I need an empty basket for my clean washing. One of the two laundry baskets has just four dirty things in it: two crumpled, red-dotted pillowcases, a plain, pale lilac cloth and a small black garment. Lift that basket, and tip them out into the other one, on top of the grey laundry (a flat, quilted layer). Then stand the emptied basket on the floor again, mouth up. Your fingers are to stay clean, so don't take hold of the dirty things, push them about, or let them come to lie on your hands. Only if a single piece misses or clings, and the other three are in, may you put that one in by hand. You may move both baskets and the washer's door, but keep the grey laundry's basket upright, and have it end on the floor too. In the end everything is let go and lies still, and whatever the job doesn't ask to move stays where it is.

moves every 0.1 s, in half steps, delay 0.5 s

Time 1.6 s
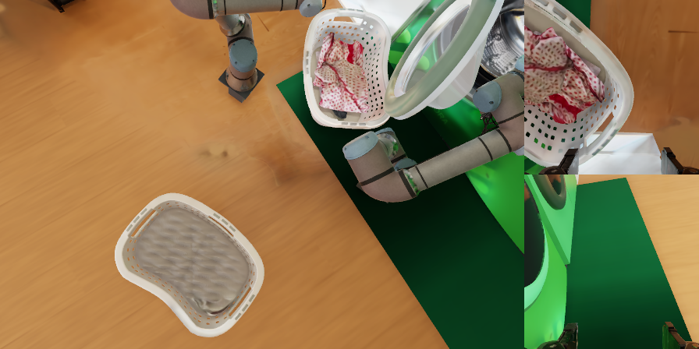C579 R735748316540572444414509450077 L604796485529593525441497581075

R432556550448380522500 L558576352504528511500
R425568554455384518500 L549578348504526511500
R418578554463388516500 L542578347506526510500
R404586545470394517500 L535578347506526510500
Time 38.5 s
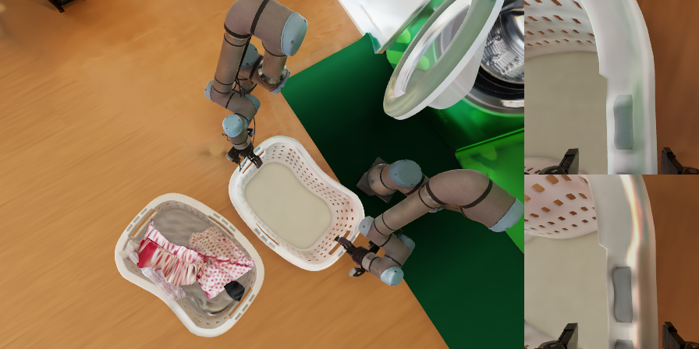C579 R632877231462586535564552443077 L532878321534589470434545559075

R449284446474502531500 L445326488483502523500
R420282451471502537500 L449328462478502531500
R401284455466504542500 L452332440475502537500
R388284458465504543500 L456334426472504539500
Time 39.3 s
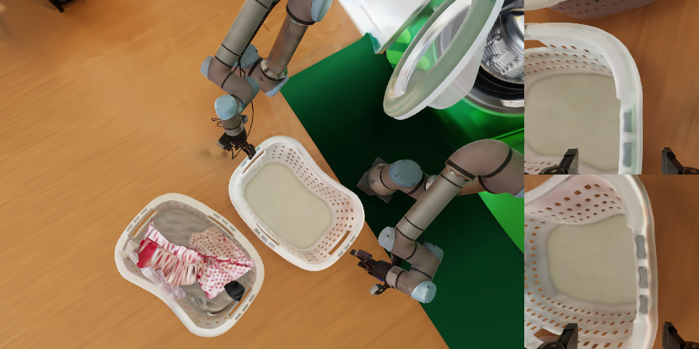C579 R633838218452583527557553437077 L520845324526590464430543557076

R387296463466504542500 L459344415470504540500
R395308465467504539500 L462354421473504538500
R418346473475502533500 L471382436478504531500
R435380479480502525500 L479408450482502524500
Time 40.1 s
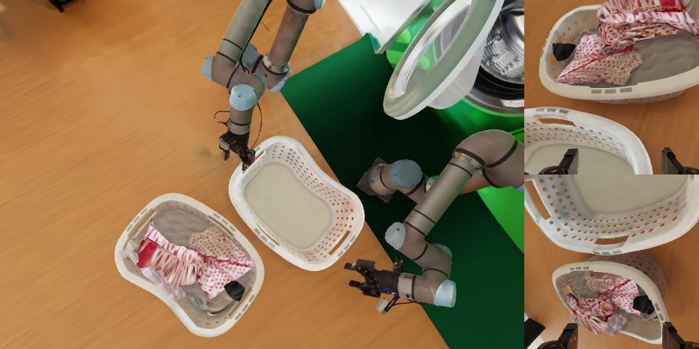C579 R606788208425566506536549421077 L509807304495582444419530551076

R496494498 L499494498
R499496498 L499496498
hold
hold
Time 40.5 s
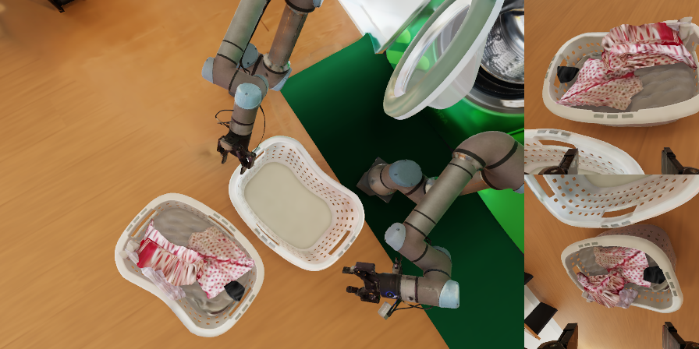C579 R600777206420560503532547418077 L507799300488579439417526550076

hold
hold
hold
hold
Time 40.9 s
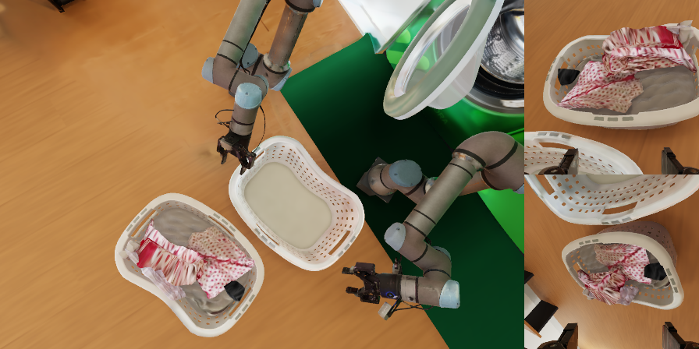C579 R599775206419559502531546417077 L506798299488578438417526549076

hold
hold
hold
hold
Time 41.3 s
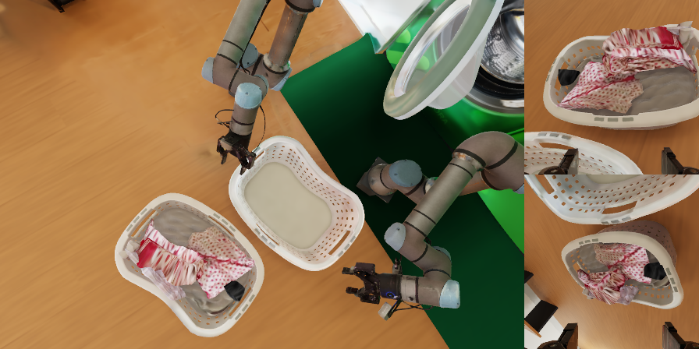C579 R599775205419559502531546417077 L506798299488578438417526549076

hold
hold
hold
hold
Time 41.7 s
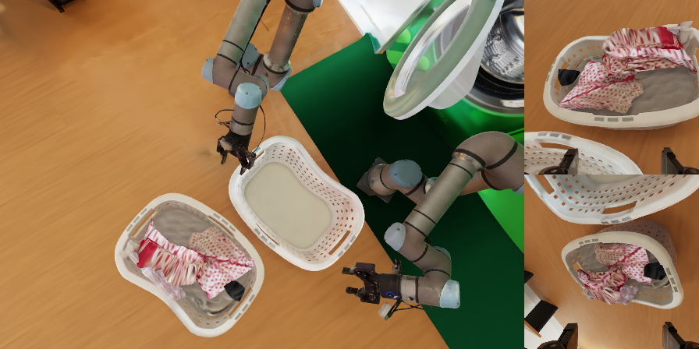C579 R599775205419559502531546417077 L506798299488578438417526549076

hold
hold
hold
hold
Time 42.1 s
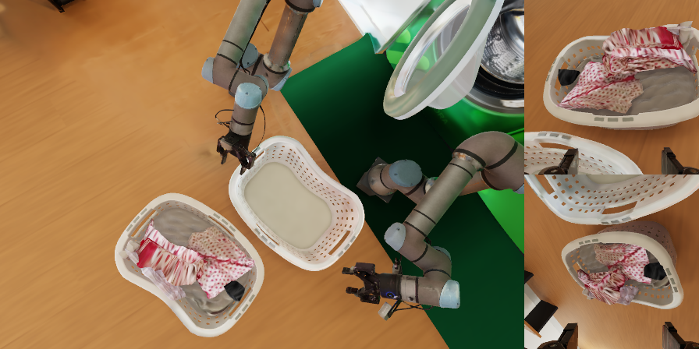C579 R599775205419559502531546417077 L506798299488578438417526549076

done
